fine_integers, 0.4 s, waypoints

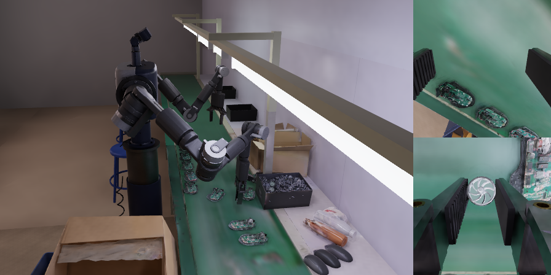R 426 -362 85, -7 -1 -100, -1 -100 1, 24. L 449 407 198, -6 -2 -100, 65 -76 -2, 74. Camera 83 -1769 904, 13 93 -34, 99 -14 0
42614,-36174,8488,31308,-89,-1153,2396,44942,40688,19761,-29461,-10795,1028,7450

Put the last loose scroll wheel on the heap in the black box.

55550,-31214,18065,30766,5177,1204,1832,44942,40688,19761,-29463,-10793,1027,7450
